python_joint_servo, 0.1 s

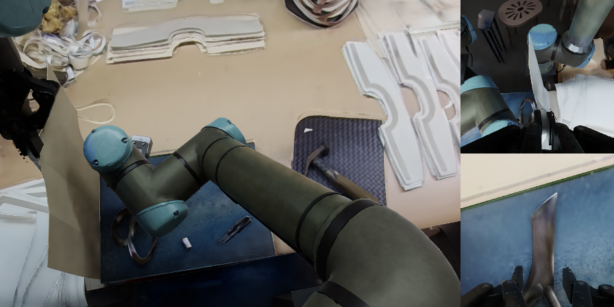R joints 121 -76 117 -132 -90 -129, 355 134 58, 1 0 -100, -32 -95 0, 50. L joints 67 -93 69 -43 -98 -15, 334 203 466, -44 3 -90, 8 100 0, 9. Camera 114 -23 899, 35 -6 -94, -18 -98 0
right.servo_j([2.116, -1.327, 2.043, -2.302, -1.568, -2.256])
right.gripper.move(0.050)
left.servo_j([1.174, -1.616, 1.213, -0.743, -1.718, -0.269])
left.gripper.move(0.009)

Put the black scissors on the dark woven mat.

right.servo_j([2.115, -1.307, 2.048, -2.321, -1.566, -2.250])
left.gripper.move(0.000)
